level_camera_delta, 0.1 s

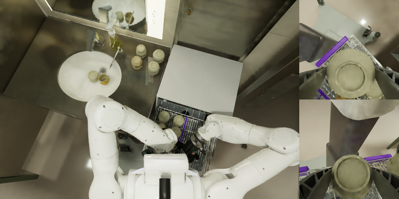R 148 1152 28, -55 64 -54, -81 -24 53, 50. L 12 1159 77, -15 99 -8, -49 0 87, 71. Camera 1135, -1 95 31, 100 1 0

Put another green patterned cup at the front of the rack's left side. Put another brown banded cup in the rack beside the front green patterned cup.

R500502500500499500489 L501502498500503501489
